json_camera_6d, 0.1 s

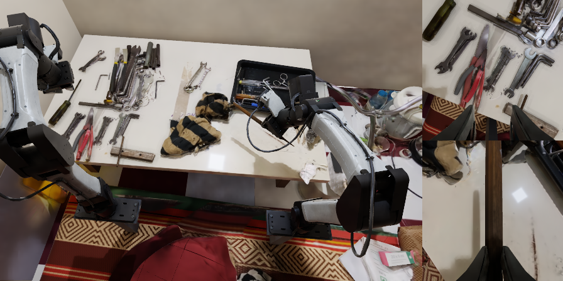R 181 -56 837, -44 10 89, 65 -66 39, 12. L -444 -160 762, -12 19 97, 95 -27 17, 30. Camera 863, 2 -49 -87
{"right": {"position": [0.181, -0.056, 0.837], "rotation": [-0.624, -0.748, -0.226, 0.647, -0.657, 0.387], "gripper": 0.012}, "left": {"position": [-0.444, -0.160, 0.762], "rotation": [-0.293, -0.944, 0.151, 0.949, -0.268, 0.165], "gripper": 0.030}}

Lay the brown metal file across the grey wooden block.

{"right": {"position": [0.150, -0.042, 0.846], "rotation": [-0.577, -0.800, -0.163, 0.715, -0.592, 0.373], "gripper": 0.000}, "left": {"position": [-0.444, -0.160, 0.762], "rotation": [-0.292, -0.944, 0.150, 0.949, -0.268, 0.165], "gripper": 0.031}}
